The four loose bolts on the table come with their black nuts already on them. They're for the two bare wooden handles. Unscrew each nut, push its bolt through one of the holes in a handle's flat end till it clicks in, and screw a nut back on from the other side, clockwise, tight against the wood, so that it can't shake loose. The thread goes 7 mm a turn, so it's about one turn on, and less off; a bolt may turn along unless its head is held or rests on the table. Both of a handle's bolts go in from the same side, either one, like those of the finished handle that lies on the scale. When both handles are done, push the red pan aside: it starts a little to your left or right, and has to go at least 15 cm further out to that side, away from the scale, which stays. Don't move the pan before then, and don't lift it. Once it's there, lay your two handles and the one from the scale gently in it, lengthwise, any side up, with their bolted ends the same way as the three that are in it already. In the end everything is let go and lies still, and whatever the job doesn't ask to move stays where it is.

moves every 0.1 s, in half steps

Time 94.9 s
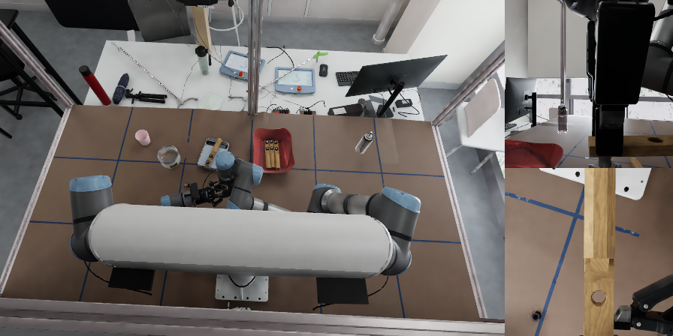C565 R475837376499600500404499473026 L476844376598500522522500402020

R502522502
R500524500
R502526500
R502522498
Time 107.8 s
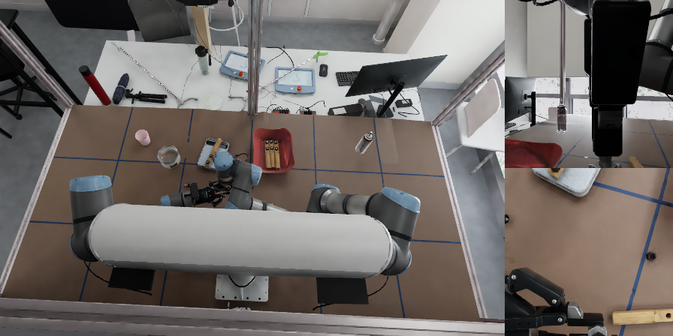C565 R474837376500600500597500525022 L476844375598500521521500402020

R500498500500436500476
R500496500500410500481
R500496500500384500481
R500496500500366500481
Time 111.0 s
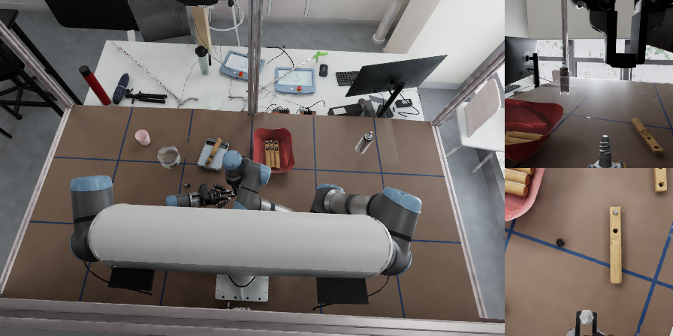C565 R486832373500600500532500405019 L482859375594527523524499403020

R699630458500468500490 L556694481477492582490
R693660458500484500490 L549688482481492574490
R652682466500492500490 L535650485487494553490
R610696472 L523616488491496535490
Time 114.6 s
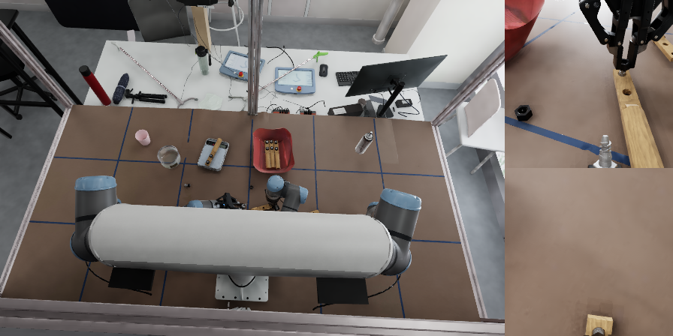C565 R531891374500600500541500409019 L492896371576562522528499404020

R508518497500524500490
R508514497500558500490
R508510497500590500490
R506508499500620500490
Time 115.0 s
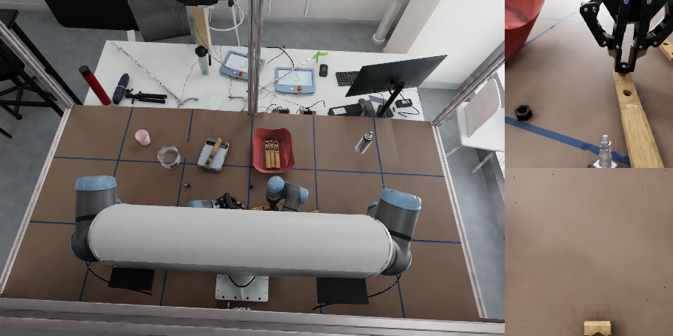C565 R531893374500600500522500402019 L492896371576562522528500404020

R504506500500640500490
R504504500500650500490
R504504500500656500490
R504504500500660498490
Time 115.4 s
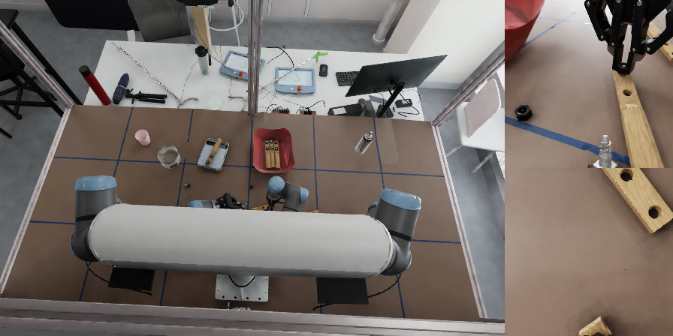C565 R531893374499600500462500408019 L492896371576562522528500404020

R504504498498662498490
R504504498498662500490
R504504498498662500490
R504504500500662500490
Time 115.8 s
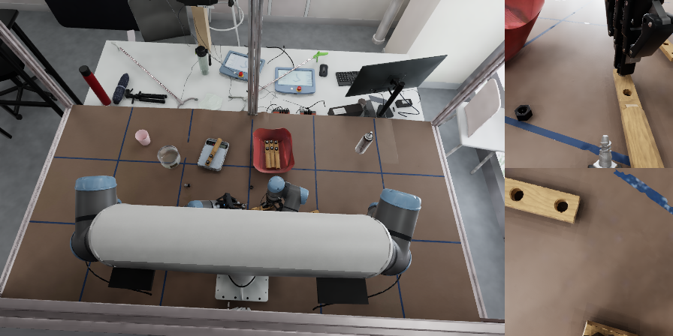C565 R531893373500600500412500453019 L492896371576562522528500404020

R504504500500662500490
R504504500500662500490
R504504500500662500490
R504504500500662500490
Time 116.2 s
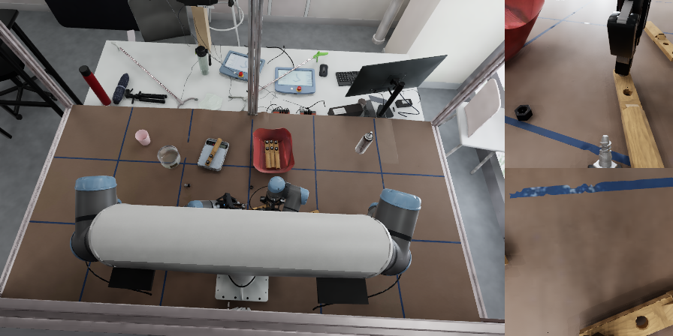C565 R531893374500600501402500519019 L492897371576562522528500404020

R504504500498662500490
R504504500498662500490
R504504500498662500490
R504504500498662500490
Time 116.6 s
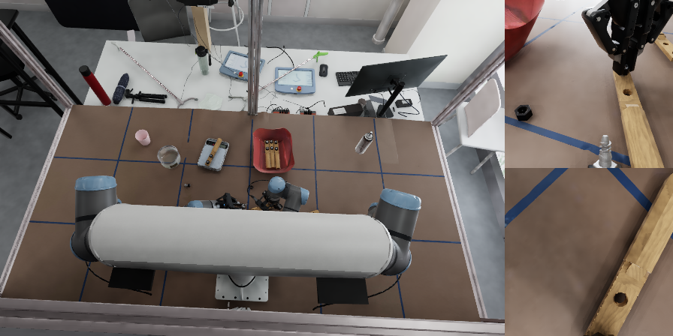C565 R531893374500600500436500577019 L492897371576562522528500404020

R504504500500662500490
R504502500500662498490
R504502500500662498490
R504502500500662500490
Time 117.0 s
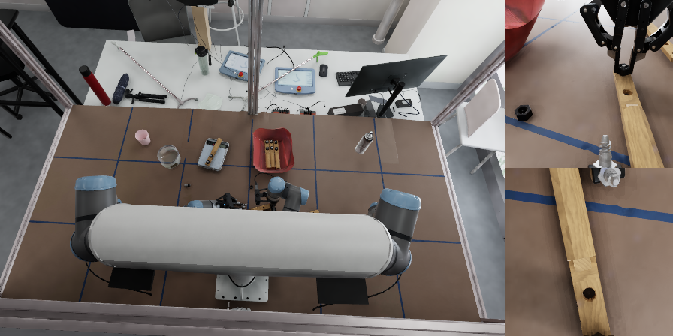C565 R531893374500600500499500600019 L492897371576562522528500404020

R504502500500662500490
R502502500500662500490
R502502500500662500490
R502502500500662500490
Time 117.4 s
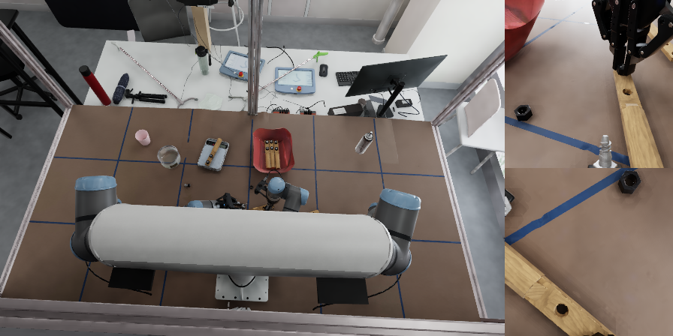C565 R532894373500600500562500578019 L492896371576562522528500404020

R502502500500662500490
R502502500500662500490
R502502500500662500490
R502504500500662500490
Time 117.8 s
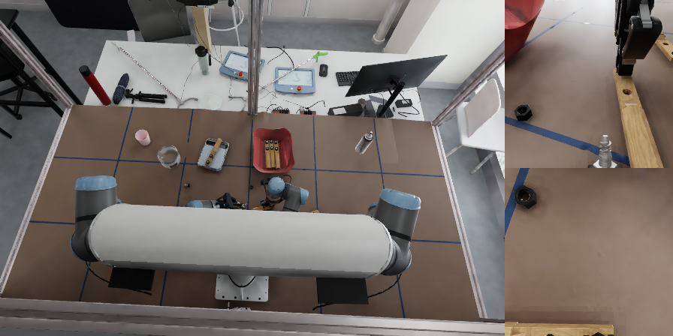C565 R532894373500600500598500521019 L492896371576562522528500404020

R502504500500662500490
R502502500500662500490
R502502500500662500490
R502502500500662500490
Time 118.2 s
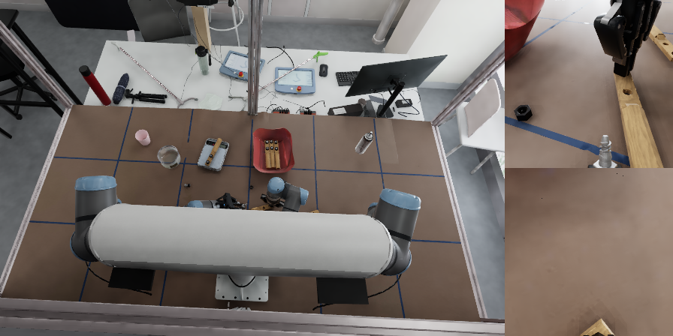C565 R532894373500600500589500455019 L492896371576562522528500404020

R502502500500662500490
R502502500500650500490
R502502500500636500490
R502500500500602500490
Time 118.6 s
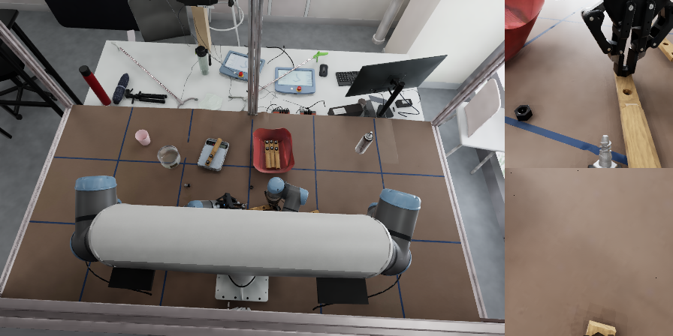C565 R531894373500600500545500411019 L492896371576562522528500404020

R502500500500572500490
R502500500500542500490
R502500500500524500490
R502500500500512500490
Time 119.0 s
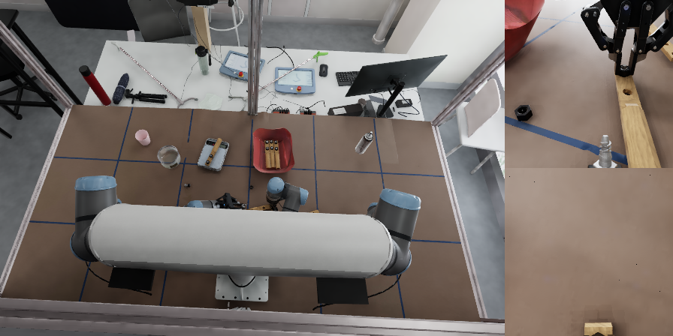C565 R531894373500600500523500403019 L492896371576562522528500404020

hold
hold
hold
hold
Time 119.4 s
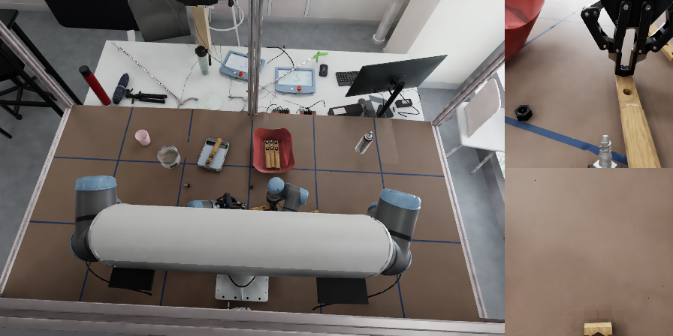C565 R531894373500600500521500402019 L492896371576562522528500404020

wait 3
R500500502500512500490
R500500502500526500490
R500500502500560500490
R500500502500592500490
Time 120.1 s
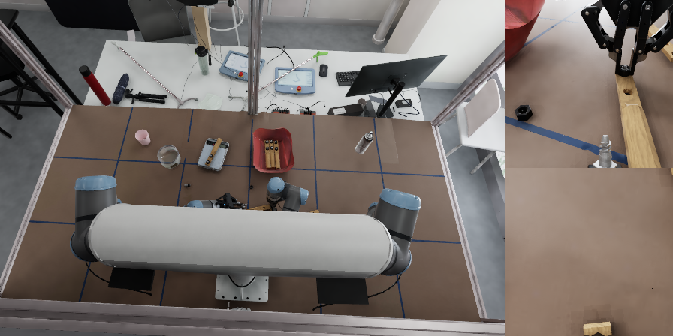C565 R532894373500600500510500401019 L492896371576562522528500404020

R500500502500620500490
R500500502500640500490
R500500502500652500490
R500500502500658500490
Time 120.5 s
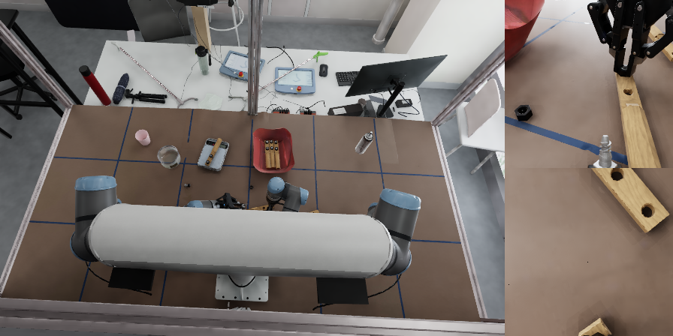C565 R532894373500600500457500410019 L492896371576562522528500404020

R500500504500642500490
R502500504500626500490
R502500504500590500490
R502500504500560500490
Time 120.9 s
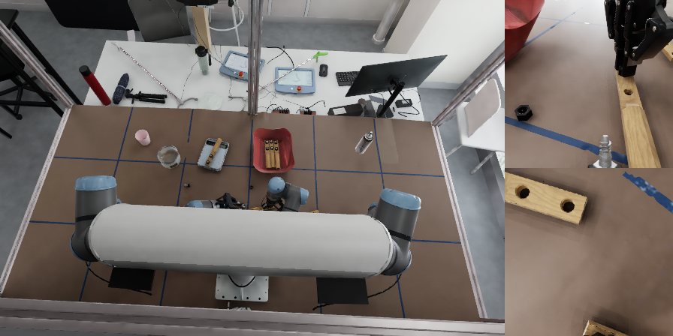C565 R532894373500600500417500444019 L492896371576562522528500404020

R500500504500534500514 L500500502
R500500504500518500513
R500498504500510500513 L499496508
R500494504500504500513 L497492514
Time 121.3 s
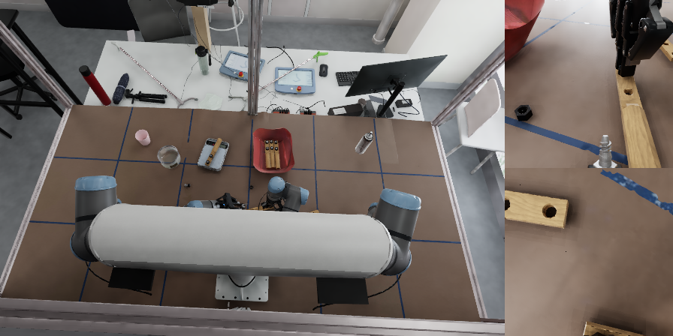C565 R532894373500600500412500453026 L492896371576562522528500404020

R500464504500502500512 L497464514
R500436500 L497434514
R492418499500486500500 L491382511503500492490
R486412495500472500500 L483338508505502484490
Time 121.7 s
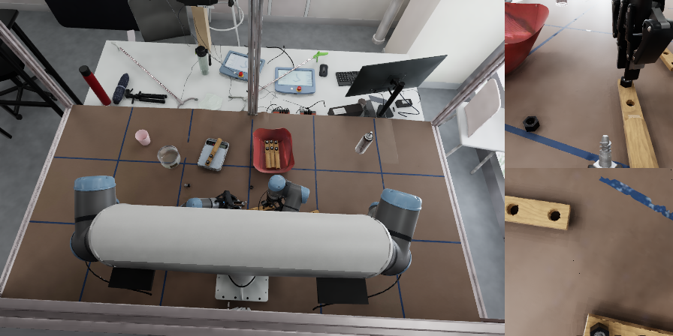C565 R532888373500600500412500453032 L492889373576561522528500404020

R469432491500442500509 L467300509509504463490
R457454488500414500509 L453274508513506447490
R442472483500384500509 L437274510518508428490
R430486480500364500509 L425284511522510416490
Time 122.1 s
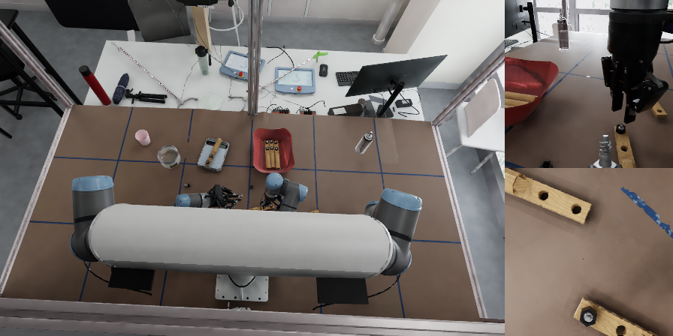C565 R527881373500600500430500428039 L487864374587543523526499403020

R423494475500350500500 L423326509522510416490
R419498475500342500500 L424366509521508420490
R426500477500350500500 L437414510516506438490
R430500478500360500500 L453448508512504453490
